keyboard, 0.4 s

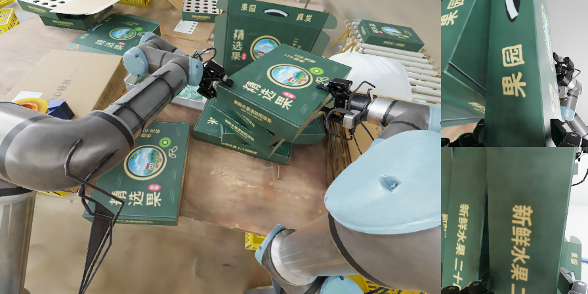R 377 447 552, -51 42 75, -33 -90 27, 78. L 62 465 568, 88 30 -36, 24 -95 -20, 79. Camera 767, 6 81 58, 100 -8 0

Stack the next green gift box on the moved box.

R> a3 r2 s1 i1 x39 L> a3 r5 s1 i1 j1 x41
